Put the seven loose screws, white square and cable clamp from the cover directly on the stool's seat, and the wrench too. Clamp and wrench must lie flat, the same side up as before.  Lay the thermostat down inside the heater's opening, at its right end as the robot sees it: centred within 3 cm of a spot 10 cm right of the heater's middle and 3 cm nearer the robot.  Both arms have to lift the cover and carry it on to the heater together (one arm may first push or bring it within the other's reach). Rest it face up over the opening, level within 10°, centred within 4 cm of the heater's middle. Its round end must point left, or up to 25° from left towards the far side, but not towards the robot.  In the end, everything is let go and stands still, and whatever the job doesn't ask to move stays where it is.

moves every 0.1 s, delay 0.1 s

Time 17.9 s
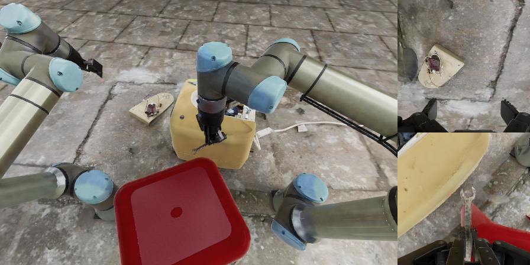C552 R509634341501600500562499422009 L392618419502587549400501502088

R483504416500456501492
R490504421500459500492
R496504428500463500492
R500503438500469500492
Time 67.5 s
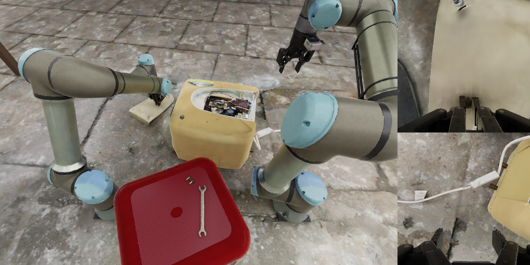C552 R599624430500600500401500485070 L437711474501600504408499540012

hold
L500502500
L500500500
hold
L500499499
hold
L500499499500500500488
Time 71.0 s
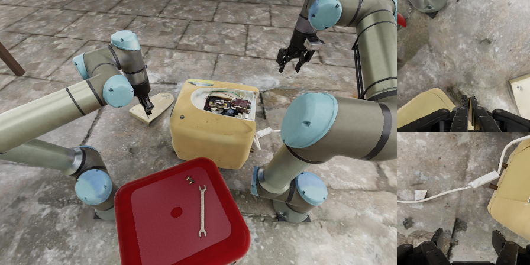C552 R599624430500600500401500485070 L447647392501600501444500583005

L508463447500510501495
L506469456500509501495
L505475464500507500495
L503488482499504500495
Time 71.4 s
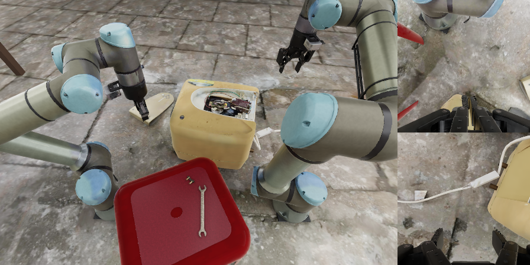C552 R599624430500600500401500485070 L450634374500600500455500589005

L502494492
hold
hold
hold
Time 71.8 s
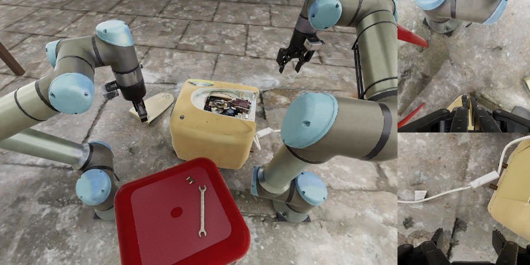C552 R599624430500600500401500485070 L450632371500600500457500590005

L504500497500501500495
L514501490500505500495
L527502479500511500495
L539503467500516500495
L546504454500520500495
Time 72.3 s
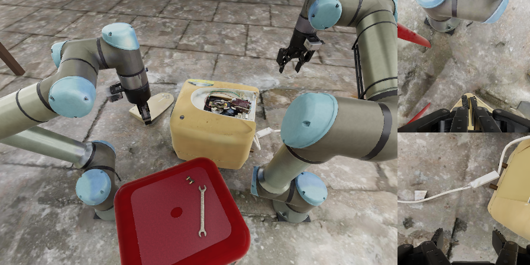C552 R599624430500600500401500485070 L456632366500600500465500594005

L549505442500523500495
L546505433500525500495
L540506426500525500495
L532506424500524500495
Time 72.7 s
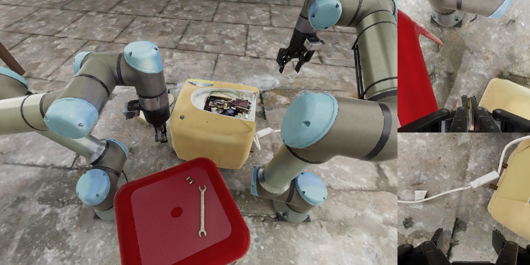C552 R599624430500600500401500485070 L473634345500600500493500600005

L523506426500522500495
L514505435501519500495
L507504448501515500495
L504503467500510500495
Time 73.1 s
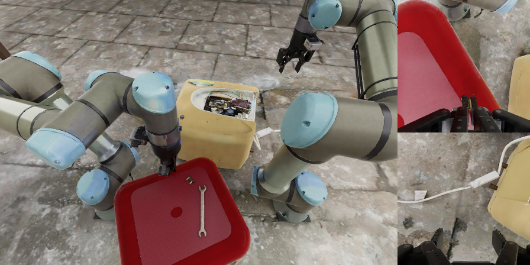C552 R599624430500600500401500485070 L480636319500600500520500598005

L502502485500504500495
L501501497
hold
hold
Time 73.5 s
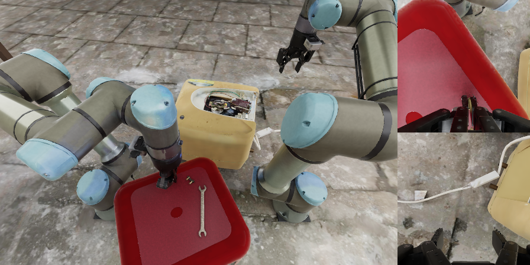C552 R599624430500600500401500485070 L481636313500600500525500597005

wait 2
L499504500
L499506500
L500508500
L501506500
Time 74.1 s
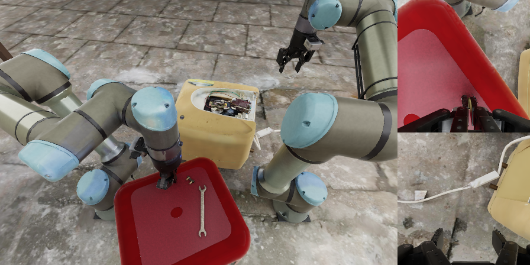C552 R599624430500600500401500485070 L481637313500600500525500597005

L500505500
L500504500
L500502500
hold
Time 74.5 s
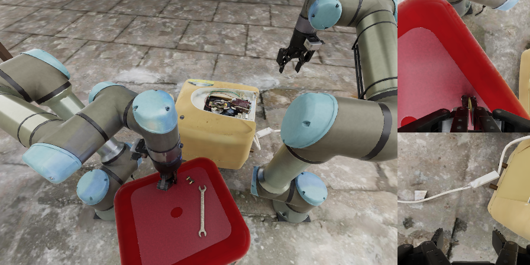C552 R599624430500600500401500485070 L481639313500600500525500597005

L500500499500500500514
L500500499500500500507
L500500500500500500507
hold
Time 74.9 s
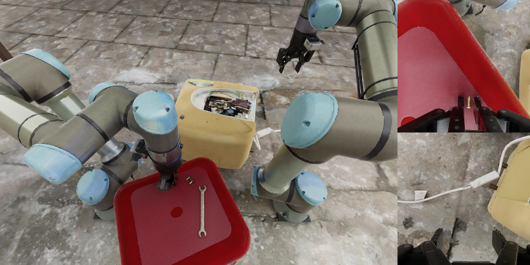C552 R599624430500600500401500485070 L481639313500600500525500597014

hold
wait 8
L500494500
L500488500
L500476499500500500512
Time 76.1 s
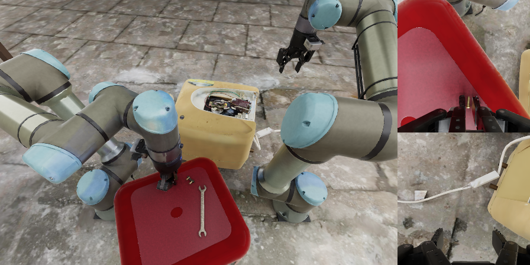C552 R599624430500600500401500485070 L481638313500600500525500597012

L500469500500500500512
L501477500500500500511
L501490500
hold
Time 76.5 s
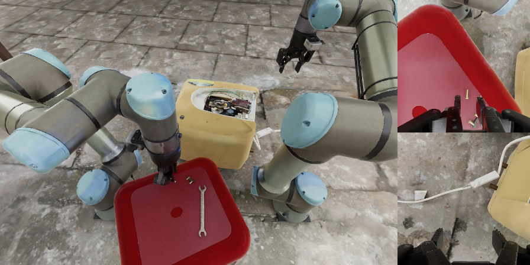C552 R599624430500600500401500485070 L481630313500600500525500597024

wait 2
L502499502500498500500
L506498509500493500500
L512497521500486500500
L518496534500478500500
L522495547500470500500
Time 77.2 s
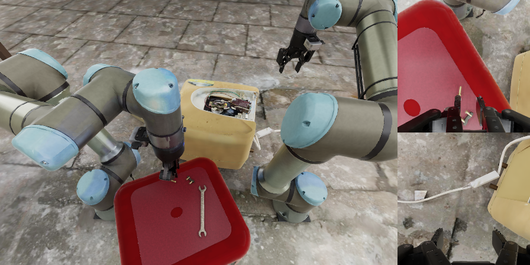C552 R599624430500600500401500485070 L484629318500600501514500599024

L524494560500464500500
L523494573500460499500
L519495584500457499500
L511496593500454500500
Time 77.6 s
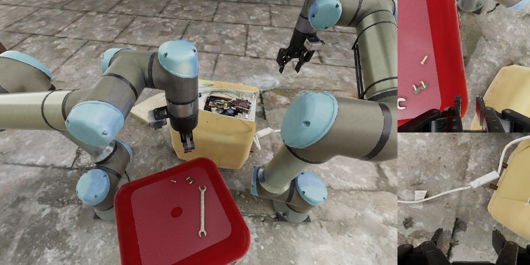C552 R599624430500600500401500485070 L492627340500600500470500595024

L502497601499452500500
L492499606500451500500
L481500608500452500500
L471502605500454500500
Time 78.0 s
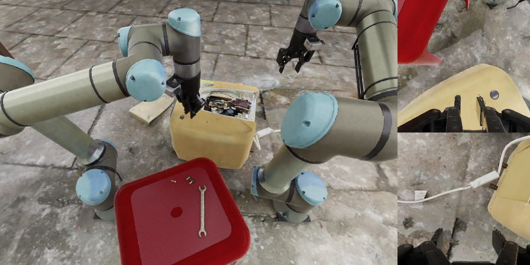C552 R599624430500600500401500485070 L493627377500600500421500561024

L463503599500457500500
L457504589500461500500
L456503577500466500500
L458503563500472500500
